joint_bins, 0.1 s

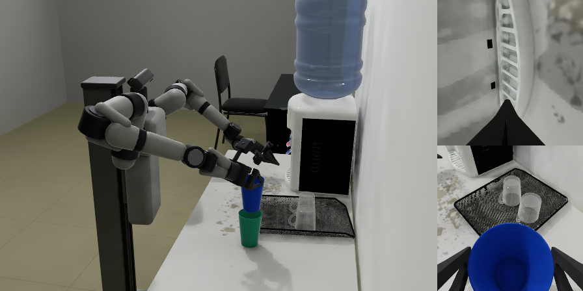R joints -80 96 -84 -125 70 5 -26, 439 -198 243, 58 64 -50, 74 -67 1, 76. L joints -32 87 -53 -112 -11 9 1, 530 369 71, 82 -9 -57, -56 5 -83, 0. Torso joints 486. Base. Camera 487 -1619 873, -10 93 -34, 99 11 0

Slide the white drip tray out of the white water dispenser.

129 128 127 128 128 125 128 199 129 123 131 133 125 128 127 0 128 128 128 128
